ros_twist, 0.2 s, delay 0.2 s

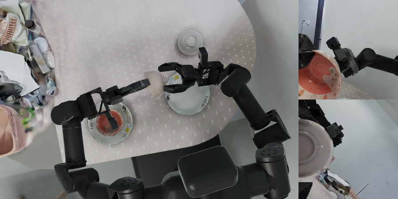R 405 63 220, 8 99 12, 76 2 -65, 108. L 390 106 266, 17 -98 -4, -15 2 -99, 4. Camera 280 118 1540, 4 -1 -100, -21 -98 0

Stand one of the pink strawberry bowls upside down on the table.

right_twist: {linear: {x: 0.002, y: -0.002, z: -0.001}, angular: {x: 0.00, y: 0.00, z: 0.00}}
right_gripper: {position: 0.108}
left_twist: {linear: {x: 0.008, y: 0.004, z: -0.003}, angular: {x: 0.00, y: 0.00, z: 0.00}}
left_gripper: {position: 0.000}
